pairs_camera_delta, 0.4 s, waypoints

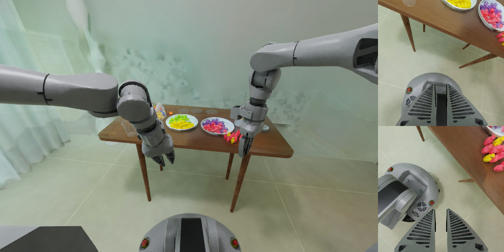R 246 122 687, -2 86 51, 76 -32 57, 26. L -88 146 620, 13 62 77, 96 -26 5, 26. Base. Camera 555, 2 -86 -50

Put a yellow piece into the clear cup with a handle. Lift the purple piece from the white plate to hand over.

R: position x=+0 y=+0 z=+0 rotation rx=+0.0 ry=+0.1 rz=+0.0 grip=-1 | L: position x=+0 y=+0 z=+0 grip=+1 | base forward=+20 left=+0 turn_left=+0.0
